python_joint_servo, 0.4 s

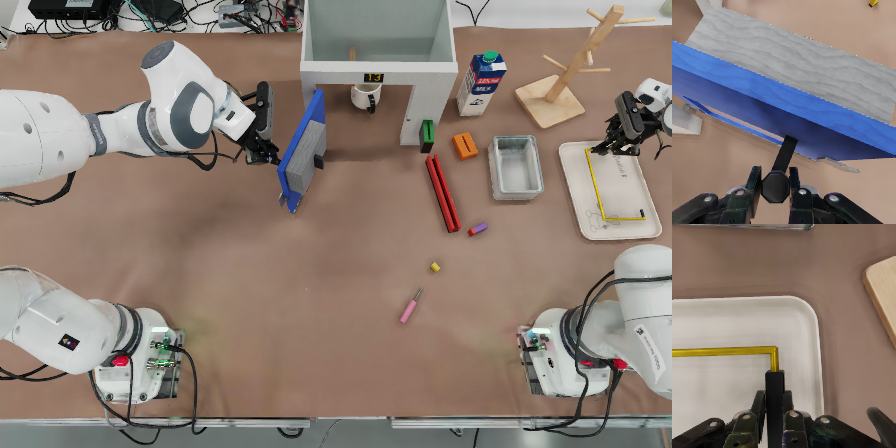R joints -89 55 65 -117 -49 126 -89, 518 -734 50, 0 23 -97, 100 6 1, 16. L joints -29 -5 -7 -139 -36 144 80, 403 184 210, -1 -41 -91, -100 -4 3, 23. Camera -89 21 1043, 35 1 -94, 0 -100 -1
right.servo_j([-1.559, 0.956, 1.139, -2.040, -0.852, 2.204, -1.561])
right.gripper.move(0.016)
left.servo_j([-0.500, -0.082, -0.118, -2.430, -0.622, 2.514, 1.397])
left.gripper.move(0.023)

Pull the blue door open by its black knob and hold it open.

right.servo_j([-1.544, 0.968, 1.112, -2.042, -0.869, 2.228, -1.555])
right.gripper.move(0.000)
left.servo_j([-0.486, -0.084, -0.109, -2.430, -0.609, 2.512, 1.394])
left.gripper.move(0.000)
